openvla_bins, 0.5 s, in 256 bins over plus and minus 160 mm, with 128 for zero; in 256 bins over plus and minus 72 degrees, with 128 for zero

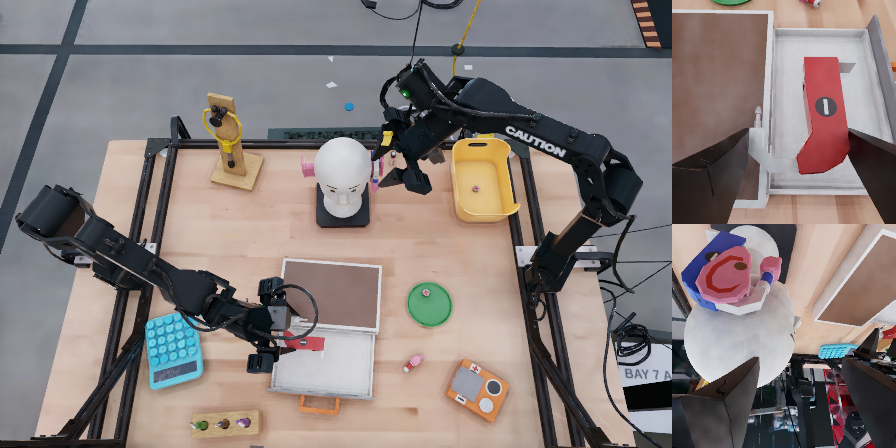R 86 -106 905, -61 45 65, 19 88 -44, 60. L -89 219 936, 64 36 68, -7 91 -41, 64. Camera 1031, -1 -40 -91

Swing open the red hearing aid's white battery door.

114 161 118 140 126 116 151 144 87 142 129 127 128 76
